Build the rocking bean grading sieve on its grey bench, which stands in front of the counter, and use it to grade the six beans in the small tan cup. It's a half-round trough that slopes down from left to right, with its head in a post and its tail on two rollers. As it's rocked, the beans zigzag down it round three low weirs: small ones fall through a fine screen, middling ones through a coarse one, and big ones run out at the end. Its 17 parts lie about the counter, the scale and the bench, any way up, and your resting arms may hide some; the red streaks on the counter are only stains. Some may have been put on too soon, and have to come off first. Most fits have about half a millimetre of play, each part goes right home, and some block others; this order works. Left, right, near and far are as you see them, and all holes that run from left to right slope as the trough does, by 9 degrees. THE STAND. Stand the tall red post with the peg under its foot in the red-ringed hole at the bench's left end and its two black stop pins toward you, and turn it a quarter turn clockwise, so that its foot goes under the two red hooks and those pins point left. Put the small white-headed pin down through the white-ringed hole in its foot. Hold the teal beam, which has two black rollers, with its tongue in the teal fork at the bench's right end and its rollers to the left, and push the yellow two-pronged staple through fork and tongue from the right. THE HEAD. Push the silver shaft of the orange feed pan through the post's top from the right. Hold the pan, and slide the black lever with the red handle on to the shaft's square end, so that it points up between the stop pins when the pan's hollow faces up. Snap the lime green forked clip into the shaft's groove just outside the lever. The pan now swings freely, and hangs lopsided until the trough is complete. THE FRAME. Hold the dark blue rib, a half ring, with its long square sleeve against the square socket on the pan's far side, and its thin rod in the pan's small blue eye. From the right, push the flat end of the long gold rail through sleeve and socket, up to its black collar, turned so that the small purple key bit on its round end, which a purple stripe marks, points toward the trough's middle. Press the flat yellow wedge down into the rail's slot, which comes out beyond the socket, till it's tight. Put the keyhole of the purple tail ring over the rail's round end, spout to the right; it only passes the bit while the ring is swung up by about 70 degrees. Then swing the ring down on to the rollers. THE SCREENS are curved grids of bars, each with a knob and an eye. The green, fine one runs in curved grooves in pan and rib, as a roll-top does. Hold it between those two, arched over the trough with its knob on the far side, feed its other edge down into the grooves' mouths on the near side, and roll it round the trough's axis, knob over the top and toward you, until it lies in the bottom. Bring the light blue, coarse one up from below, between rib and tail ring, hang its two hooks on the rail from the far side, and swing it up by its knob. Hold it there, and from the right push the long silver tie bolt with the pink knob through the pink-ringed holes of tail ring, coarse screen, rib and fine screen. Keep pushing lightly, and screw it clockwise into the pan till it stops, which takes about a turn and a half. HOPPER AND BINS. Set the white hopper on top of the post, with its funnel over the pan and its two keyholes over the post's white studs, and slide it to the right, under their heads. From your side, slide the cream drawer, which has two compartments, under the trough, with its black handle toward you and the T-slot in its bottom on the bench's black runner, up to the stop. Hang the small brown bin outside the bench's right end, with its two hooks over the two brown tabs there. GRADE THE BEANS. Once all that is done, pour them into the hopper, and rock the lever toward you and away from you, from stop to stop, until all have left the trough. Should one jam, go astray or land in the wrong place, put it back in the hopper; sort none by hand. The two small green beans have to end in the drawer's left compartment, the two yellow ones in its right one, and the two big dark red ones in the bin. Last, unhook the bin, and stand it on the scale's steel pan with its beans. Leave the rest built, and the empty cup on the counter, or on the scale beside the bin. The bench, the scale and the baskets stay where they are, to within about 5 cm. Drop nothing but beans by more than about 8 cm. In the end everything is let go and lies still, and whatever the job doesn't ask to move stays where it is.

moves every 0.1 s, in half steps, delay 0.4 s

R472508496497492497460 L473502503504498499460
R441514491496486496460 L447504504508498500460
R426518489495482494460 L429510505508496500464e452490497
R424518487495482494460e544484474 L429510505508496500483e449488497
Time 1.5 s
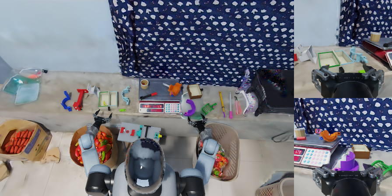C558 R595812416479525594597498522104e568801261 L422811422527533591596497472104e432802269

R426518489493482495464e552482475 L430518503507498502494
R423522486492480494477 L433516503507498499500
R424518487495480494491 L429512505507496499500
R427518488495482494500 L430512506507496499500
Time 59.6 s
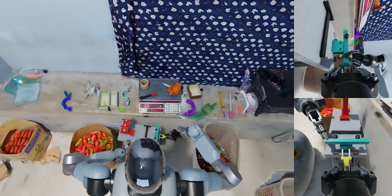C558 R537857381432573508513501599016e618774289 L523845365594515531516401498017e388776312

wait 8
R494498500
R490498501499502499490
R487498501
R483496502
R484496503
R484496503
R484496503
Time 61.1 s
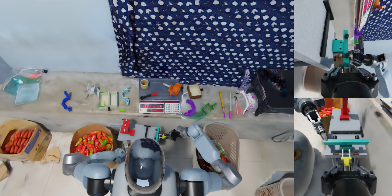C558 R536857381432573508514502599016e618774289 L523845365594515531516401498017e388776312

R481496503
R483496502
R483496502
R481494503
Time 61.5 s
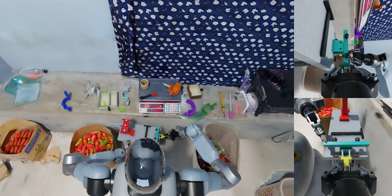C558 R534857382433573508514502599016e617775290 L523845365594515531516401498017e388776312

R481496503
R483496502
R481496503
R484496503
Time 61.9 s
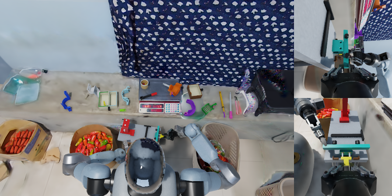C558 R532856382432573508514502599016e616775291 L523846365594515531516401498017e388776312

R490496501
R496498501
R496498501
R496498501
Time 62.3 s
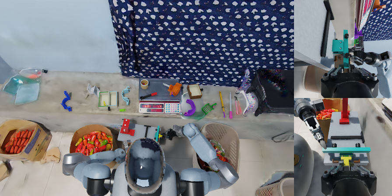C558 R529856382432573508514502599016e615776292 L523846365594515531516401498017e388776312

R496498501
R496498501
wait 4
R500498500500500500514 L500500500499498499514
R500498500500500500509 L500500500499498499509
R500500500500500500506 L500500500500500500507
R503504500
R503502500
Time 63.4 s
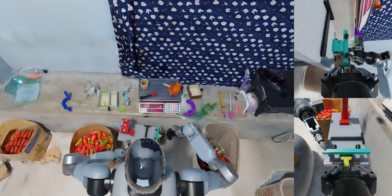C558 R528856383432573508513502599016e615777292 L523845365594515531516401499017e388776312

R504502499
R504502499
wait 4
R520478498 L474496491
R537454496501500499500 L447490483
R530458503 L451496485
R522452521514500495518 L466470501505506512509
R525438540525502491518 L467440514513514521509
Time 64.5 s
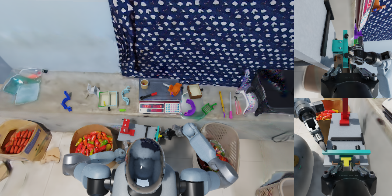C558 R528855382432573508513502599024e615776292 L522845364594514531516401499025e388775311

R525426561535502488513 L467414541519516524506
R516432563536500486500 L482410546517516525500e463434506
R511436563536500486500 L493410549520516525500e473446508
R513434569539500487500 L492416551520518525500
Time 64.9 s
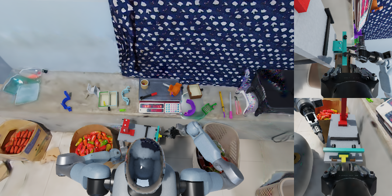C558 R536846385435575513514495599033e620771290 L513842363594520528522403496030e381768310

R512432567537500488500 L491426553519518524500
R513434566536500486500 L490432560520518525500
R512438562535500488500e497504500 L493446555519518524500
R508442554532500490500e494506500 L493454555516516521500
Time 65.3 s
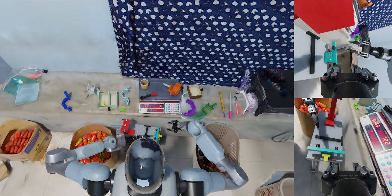C558 R541833400443575533513468594041e623767289 L508827372591536520539410481033e373755313

R503458540523500493500 L496470541512510516500
R503460540523500493500 L495474545513510515500
R507450550529500490500 L495478545513516518500
R503458540522500491500 L496478547512512516500
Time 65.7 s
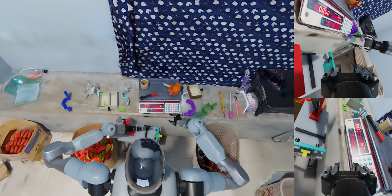C558 R546820414451570553510444583041e624766289 L505815383586550513551421465033e373748319

R503458540522500491500 L495480548512510516500e516464548
R506452548527500492500 L495482548515514519500e520456555
R503460540523500493500 L495482545512512516500
R506464540522500491500 L495482545512512516500
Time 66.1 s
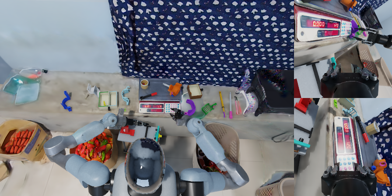C558 R549811424456562565506430571041e623767289 L504811391580559509556432453033e376745326

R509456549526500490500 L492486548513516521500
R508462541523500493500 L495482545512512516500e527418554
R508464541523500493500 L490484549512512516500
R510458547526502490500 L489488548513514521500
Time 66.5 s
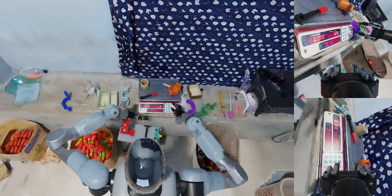C558 R551802433461553575501419558041e622767291 L503807400573568508559443442033e380738335

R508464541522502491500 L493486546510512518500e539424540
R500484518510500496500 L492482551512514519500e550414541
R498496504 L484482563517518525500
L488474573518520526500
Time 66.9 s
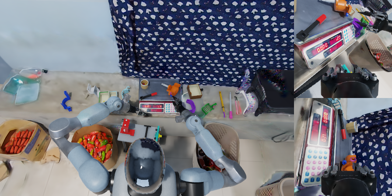C558 R553792442465541584495409542041e621768293 L502804409565576506558456432033e386723345

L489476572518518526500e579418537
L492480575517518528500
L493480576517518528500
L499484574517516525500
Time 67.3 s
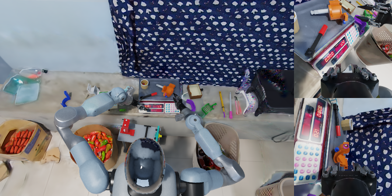C558 R554789446466536587493407536041e620769295 L501800419554584506554471421033e397708354

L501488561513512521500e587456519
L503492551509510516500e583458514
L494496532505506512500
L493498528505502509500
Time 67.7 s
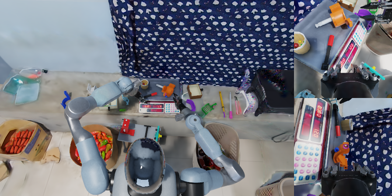C558 R554789446466536587493407536041e620769295 L500795433538592510545491411033e413695361

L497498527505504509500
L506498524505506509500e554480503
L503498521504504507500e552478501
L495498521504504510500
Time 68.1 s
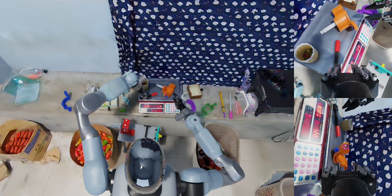C558 R554789446466536587493407536041e620769295 L501794442530595513539501408033e427689364

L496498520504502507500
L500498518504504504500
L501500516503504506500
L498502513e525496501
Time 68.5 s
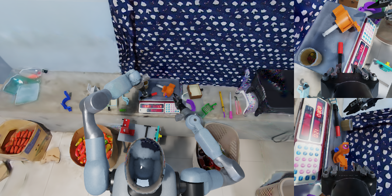C558 R554789446466536587493407536041e620769295 L502793446525596515536505407033e435686365

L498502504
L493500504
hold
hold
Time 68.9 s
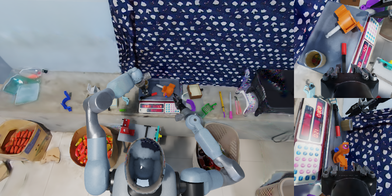C558 R554789446466536587493407536041e620769295 L503792449521596516533509406033e440686365

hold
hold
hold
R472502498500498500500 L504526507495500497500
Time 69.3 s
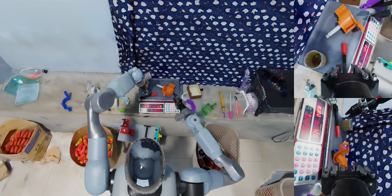C558 R554789446466536587493407536041e620769295 L502792449521596517533509406033e442687365

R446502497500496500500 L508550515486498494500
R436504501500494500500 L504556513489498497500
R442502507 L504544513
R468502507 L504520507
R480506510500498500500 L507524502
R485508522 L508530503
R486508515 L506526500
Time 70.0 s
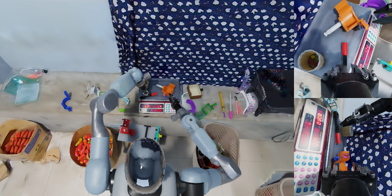C558 R544789447464536586492407535041e617772298 L503800451524597510534502406033e445694368

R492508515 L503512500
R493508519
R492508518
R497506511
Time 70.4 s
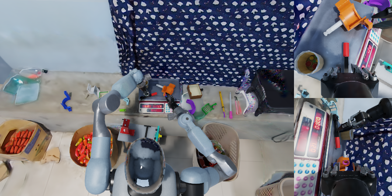C558 R539790449463535586492407535041e614774302 L505805452524597510534502406033e447698369

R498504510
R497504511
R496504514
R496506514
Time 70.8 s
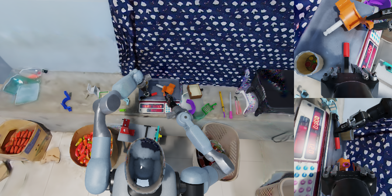C558 R538792452463536586492407535041e611775305 L505806452524597511534502406033e447699369

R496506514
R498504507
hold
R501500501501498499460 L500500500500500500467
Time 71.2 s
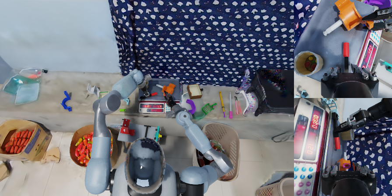C558 R537792455463536586492407535041e610776307 L505806452524597511534502406033e447699369

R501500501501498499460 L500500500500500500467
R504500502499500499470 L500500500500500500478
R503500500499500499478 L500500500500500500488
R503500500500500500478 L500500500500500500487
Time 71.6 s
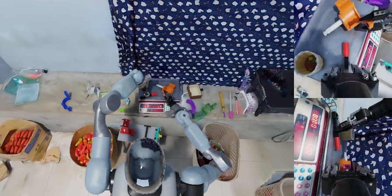C558 R536793456462535586491407535029e609776308 L505806452524597511534502406023e448699369

R500500500500500500478 L500500500500500500487
hold
hold
hold
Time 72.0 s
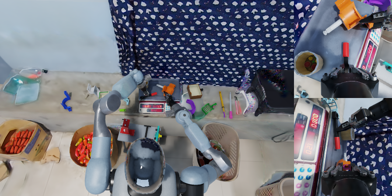C558 R537793456463536585491407535022e609776308 L505806452524597511534502406014e447699369

hold
L500470497
L499440493500504500490
L499444499
L490472480503516503490
L486494448503530506490
R499470496 L484504437503536506490
R499440493503498500490 L484514437503536506490e457482491
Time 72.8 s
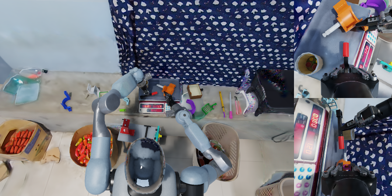C558 R537793456463536585491407535022e609776308 L505799451524597510532502405014e447695368

R500442497 L490516456501522504490e465498497
R499470472508494500490 L502512458500518500490
R492496440511486501490 L497514455503524503490
R491502436511486501490 L490512456503524503490
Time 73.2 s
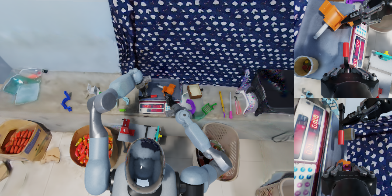C558 R536789455462537585490407536022e611775307 L501799442520598508508507401014e442688366

R493512439511486501490 L488512457503522506490e469498495
R492516434514484501490 L488514457503522506490e465502497
R497526430513486499490 L498516450501524501490
R494526430511486501490 L494520449503526503490
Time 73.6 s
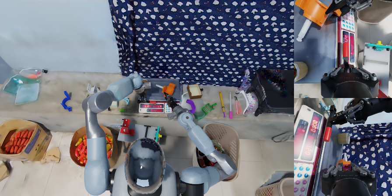C558 R535786448457532585488405530022e615773302 L501802435520598506494508400014e437687365

R492524432511484501490 L490516453504524504490
R494524433511486501490 L488516454503524506490e473502494
R495526432510486502490e511490450 L490518456501524504490e472510498
R493528429508486503490e508490452 L495522453499524501490
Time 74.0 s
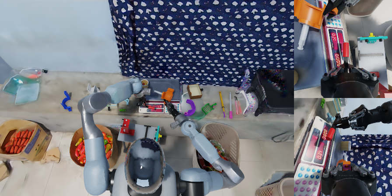C558 R533790433447523582486403518022e621770289 L499806426517598506474510404014e432686364

R498526432508488506490 L494524454500526503490
R498528435508488506490 L488526460500524503490
R498532432505490506490 L488526463499524501490e480516502
R497534430504490507490 L488526465499524501490e479522503
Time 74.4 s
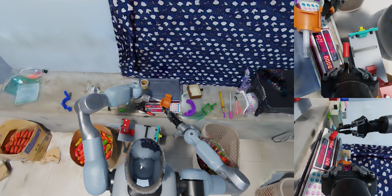C558 R531794420439517578485402509022e624767281 L497809419515599505459510409014e429686363

R495532432504488510490 L494530463494524500490
R498532432502490511490 L493532466492524500490
R499534433501492510490 L487534471493524501490
R498534432502490511490 L487536474494524500490
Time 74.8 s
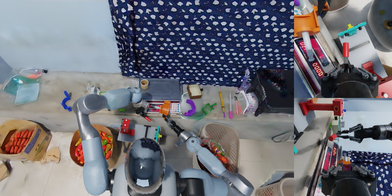C558 R530798406432509573490401502022e626764273 L495814411513599502443510418014e427687363

R498532432502490511490 L487538474493524498490e491534508
R499534433501492513490 L487538474493522498490e490540509
R497532430499490514490 L490538474493522498490
R498534432499490514490 L492538473493524498490
